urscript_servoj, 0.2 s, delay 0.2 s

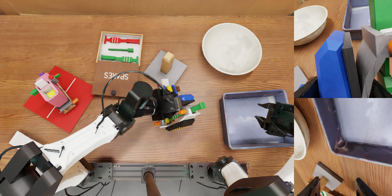R joints -52 69 58 -67 -30 50, 206 -376 187, 50 16 -85, -86 20 -47, 39. L joints -44 83 40 13 26 28, 238 -86 176, 24 -86 -44, -96 -17 -20, 45. Camera 55 23 816, 30 -1 -95, 0 -100 1
servoj([-0.9104, 1.2098, 1.0064, -1.1761, -0.5308, 0.8719]) # right
rq_move(152) # right
servoj([-0.7604, 1.4474, 0.6993, 0.2247, 0.4608, 0.4933]) # left
rq_move(136) # left

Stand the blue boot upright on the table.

rq_move(154) # right
servoj([-0.7535, 1.4800, 0.6665, 0.2619, 0.5209, 0.5217]) # left
rq_move(254) # left
